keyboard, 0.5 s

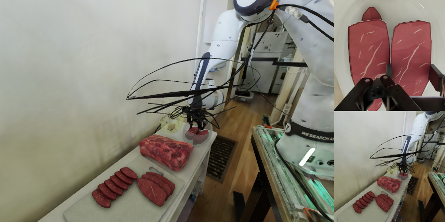R 189 476 761, -9 99 8, -72 -12 68, 56. Camera 523, 0 41 91, 100 -1 0

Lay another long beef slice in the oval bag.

> a2 f1 w1 i1 j1 z11
